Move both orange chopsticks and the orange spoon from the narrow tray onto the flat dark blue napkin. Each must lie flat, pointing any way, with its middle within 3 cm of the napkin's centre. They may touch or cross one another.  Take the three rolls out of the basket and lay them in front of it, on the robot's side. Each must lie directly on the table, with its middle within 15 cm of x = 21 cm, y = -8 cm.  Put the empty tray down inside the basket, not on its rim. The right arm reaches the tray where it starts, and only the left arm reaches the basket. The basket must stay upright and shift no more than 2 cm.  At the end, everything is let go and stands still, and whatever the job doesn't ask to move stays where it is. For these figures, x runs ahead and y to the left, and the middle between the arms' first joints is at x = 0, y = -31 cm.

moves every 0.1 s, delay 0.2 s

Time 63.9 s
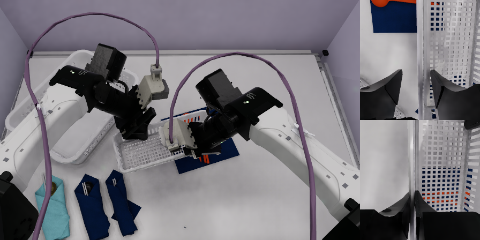C560 R504664317437577490470488595003 L477664335562577510532487406046

R502501501 L499502499
R501501501 L499502499
R501501501
R501501501
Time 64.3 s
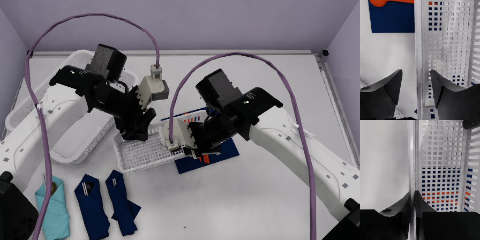C560 R504664317437577490470488595003 L477664334562578509532486406046

R501501501
R501501501
hold
hold
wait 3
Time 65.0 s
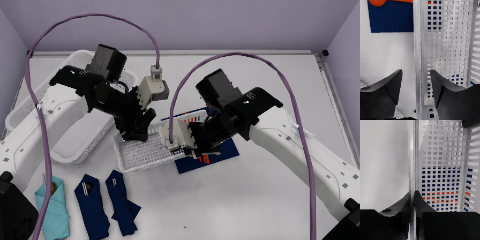C560 R504664317437577490471488595003 L477664334562578509532485406046

hold
hold
L500501499500500500488
L501501497500500500488
L501501497500500500460
